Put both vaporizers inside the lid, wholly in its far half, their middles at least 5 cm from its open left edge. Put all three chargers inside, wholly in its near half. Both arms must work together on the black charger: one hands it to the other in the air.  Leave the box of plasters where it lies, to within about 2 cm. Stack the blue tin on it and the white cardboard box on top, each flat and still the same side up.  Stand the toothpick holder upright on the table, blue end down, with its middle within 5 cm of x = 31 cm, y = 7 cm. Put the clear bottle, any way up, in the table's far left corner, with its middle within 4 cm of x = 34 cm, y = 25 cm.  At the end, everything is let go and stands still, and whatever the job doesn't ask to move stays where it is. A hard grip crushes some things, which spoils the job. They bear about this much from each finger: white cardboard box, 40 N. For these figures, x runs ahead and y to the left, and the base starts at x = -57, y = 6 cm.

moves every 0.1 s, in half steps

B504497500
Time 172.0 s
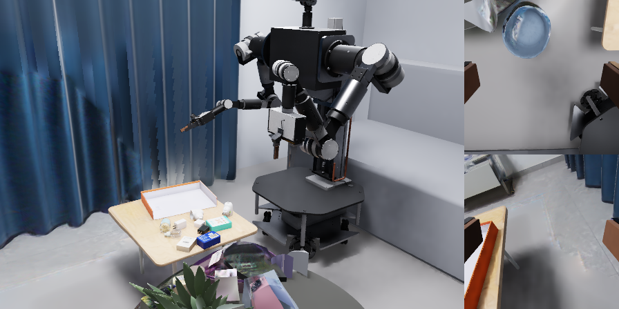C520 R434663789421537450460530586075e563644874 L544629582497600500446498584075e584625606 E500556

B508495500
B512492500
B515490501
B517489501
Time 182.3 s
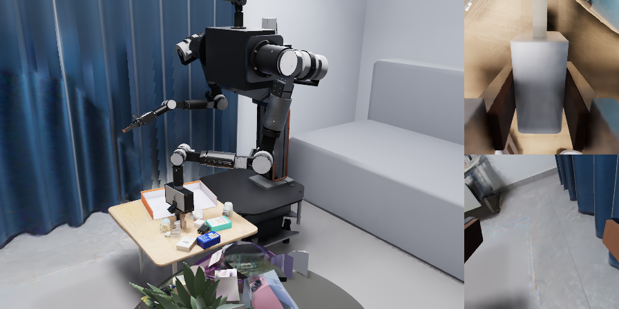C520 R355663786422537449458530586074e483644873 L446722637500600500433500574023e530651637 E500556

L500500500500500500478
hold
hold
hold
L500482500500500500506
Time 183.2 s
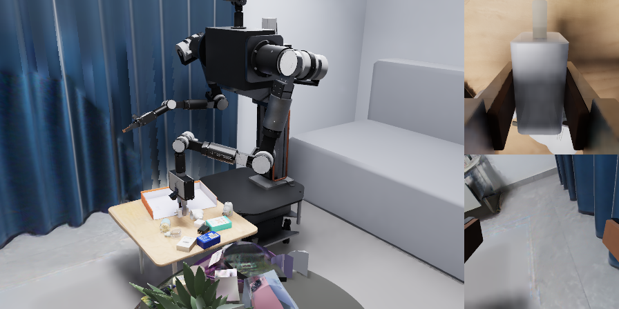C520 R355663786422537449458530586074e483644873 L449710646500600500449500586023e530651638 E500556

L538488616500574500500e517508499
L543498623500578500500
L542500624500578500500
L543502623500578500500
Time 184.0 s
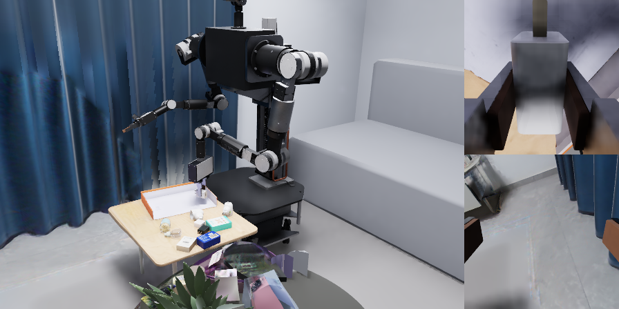C520 R355663786422537449458530586074e483644873 L465713693500600500551500586023e535655650 E500556

L508520520500512500500e522508543
L503510507e521508538
L504504505
hold
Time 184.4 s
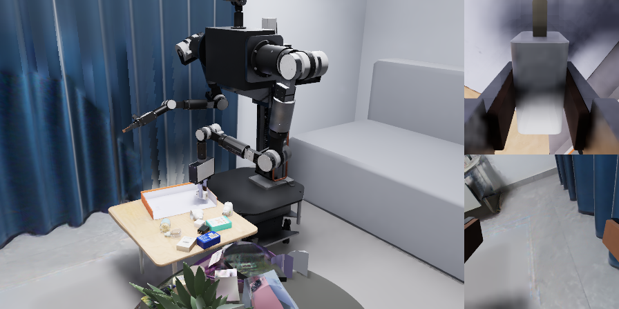C520 R355663786422537449458530586074e483644873 L465715695500600500554500584023e538656655 E500556

hold
L499510502
L499522502499498497500
L502526501e519504539
L500524500e528506548
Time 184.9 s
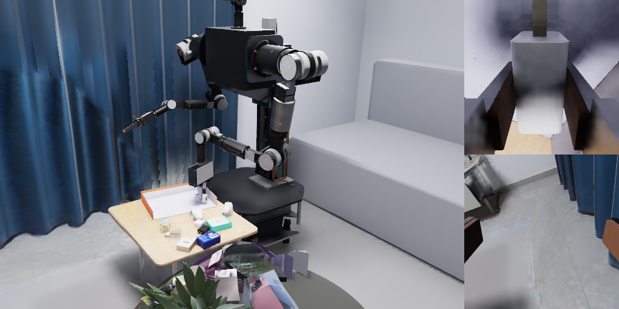C520 R355663786422537449458530586074e483644873 L465719695501600500554500584023e539656659 E500556

L504516505
L502506501
L500502500500500500514
L500500500500500500513e515502532
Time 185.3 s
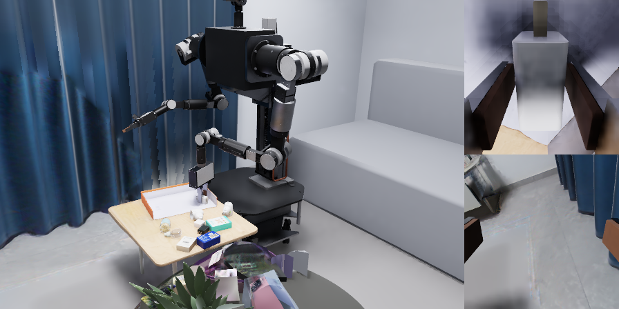C520 R355663786422537449458530586074e483644873 L465721695501600500554500584034e541656662 E500556

L500500500500500500505e515502532
L502500504
hold
hold
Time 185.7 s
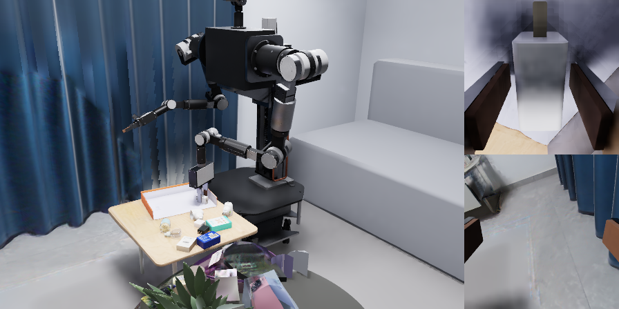C520 R355663786422537449458530586074e483644873 L465721695501600500554499584036e542656665 E500556

hold
hold
hold
L500484500
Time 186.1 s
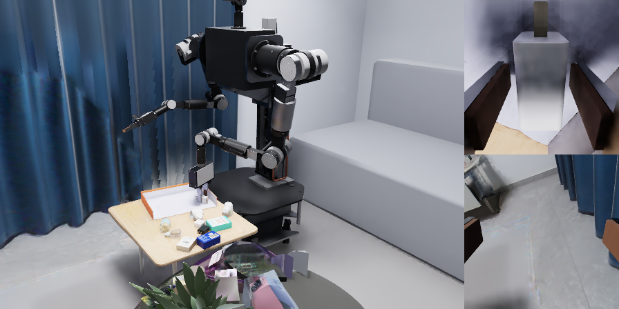C520 R355663786422537449458530586074e483644873 L465720695501600500554499584036e542656665 E500556

L500468500
L498442499502502501500
L498420496e492496519
L494436470499514502500e489498495
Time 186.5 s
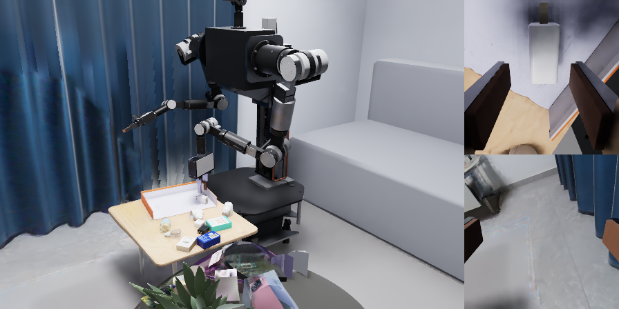C520 R355663786422537449458530586074e483644873 L465707693501600500556499583036e541656665 E500556

L492458444499528502500
L488480410500540500521
L485496389502550501521
L485498382499550502522
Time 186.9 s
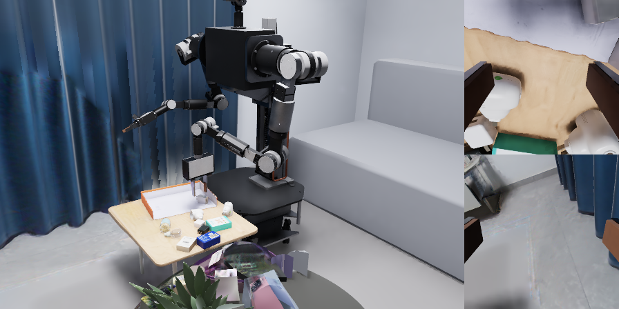C520 R355663786422537449458530586074e483644873 L463703674501600501580499559063e538655649 E500556

L487500390499546502516e500492416
L489500423499530502500e504496457
L493500452500518500500
L497500479500508500500
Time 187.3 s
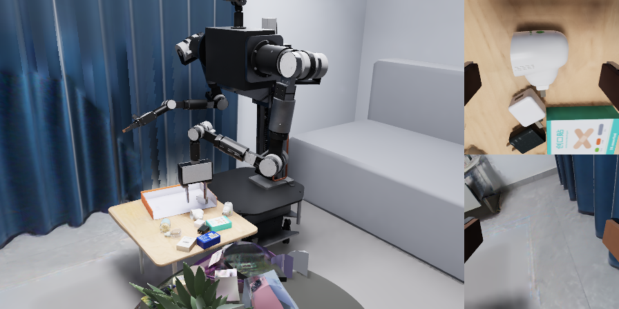C520 R355663786422537449458530586074e483644873 L461703660500600501591500541073e538654638 E500556

L499498494
hold
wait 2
L501522498
L503542499500498500500
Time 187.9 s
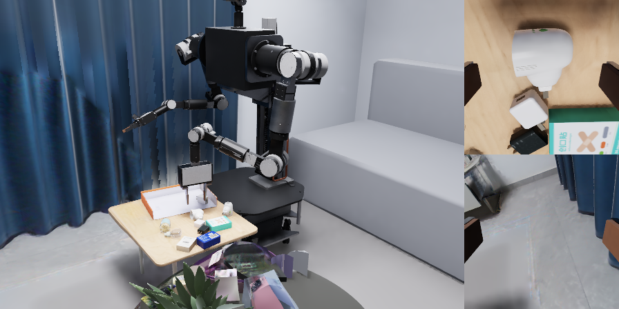C520 R355663786422537449458530586074e483644873 L461706659500600500591500542073e539654637 E500556

L503564499
L503578499e521510523
L504564498e517508528
L503550502
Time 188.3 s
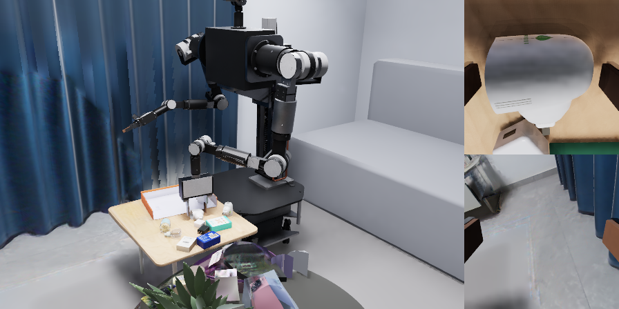C520 R355663786422537449458530586074e483644873 L461720659500600500591500542073e543656640 E500556

L502530501
L503514499
L500506500500500500460
L500502500500500500460
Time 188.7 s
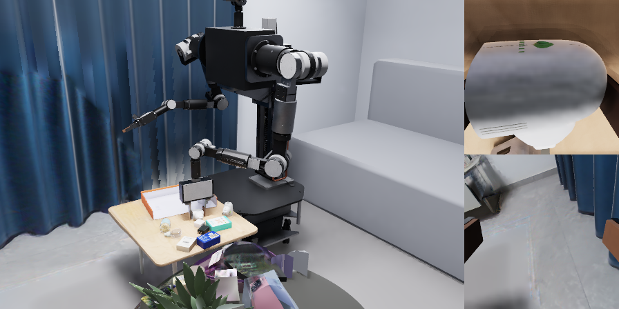C520 R355663786422537449458530586074e483644873 L461723659500600500591500542057e543656641 E500556

L500500500500500500460e501502513
L500500500500500500460e501502513
L500500500500500500460
hold
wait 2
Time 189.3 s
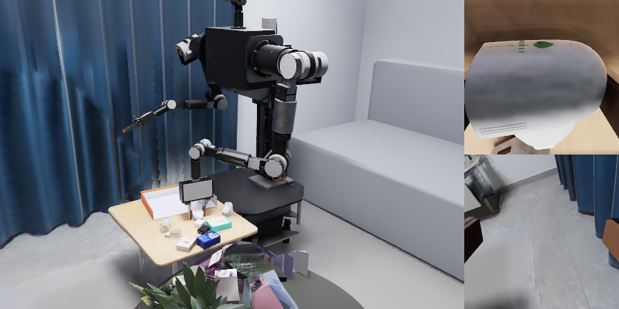C520 R355663786422537449458530586074e483644873 L461723659500600500591500542057e544656642 E500556

hold
hold
L500484500500500500506
L499468502
